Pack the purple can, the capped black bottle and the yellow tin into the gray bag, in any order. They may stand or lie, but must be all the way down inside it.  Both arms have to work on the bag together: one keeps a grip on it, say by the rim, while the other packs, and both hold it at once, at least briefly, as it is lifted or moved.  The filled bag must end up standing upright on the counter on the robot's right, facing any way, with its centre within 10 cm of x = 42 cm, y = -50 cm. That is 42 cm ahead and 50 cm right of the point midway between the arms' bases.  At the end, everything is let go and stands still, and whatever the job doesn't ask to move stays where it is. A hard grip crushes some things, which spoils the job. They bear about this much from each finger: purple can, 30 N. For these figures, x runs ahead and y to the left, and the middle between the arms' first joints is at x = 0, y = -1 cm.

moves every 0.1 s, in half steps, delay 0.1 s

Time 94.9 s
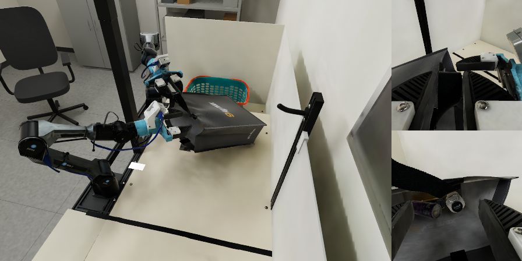C542 R486644423588519543542510410076 L479625439551525418415500447025

R480506449519520545500 L498498498
R483510452522522540500 L507480507498502498490
R483512454524524538500 L518460517495504497490
R484514458525524534495 L524448520493506495490
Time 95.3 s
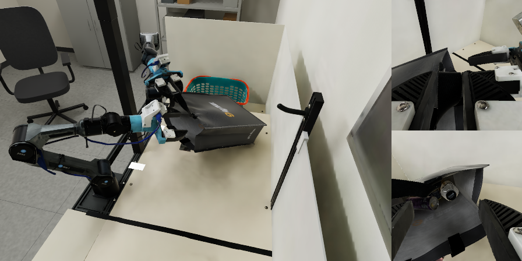C542 R484642415588532536527528408076 L480624440551524417415499448025

R486516458522524530495 L524444520493506493490
R486516462520524529500 L523446516495506493490
R487514464521524526500 L521448512495506493490
R487514466523524524500 L525444511495506493490
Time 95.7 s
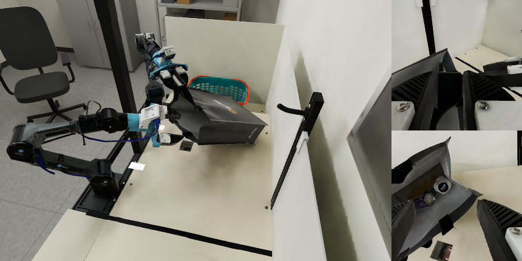C542 R483642410587540529510544411072 L486617444550523417415499448025

R487514466523524522500 L527444511493504493490
R488514470523522522500 L536434507493504495490
R488514472523522522500 L546426505493504495490
R490514480515516515500 L535442499495504497490
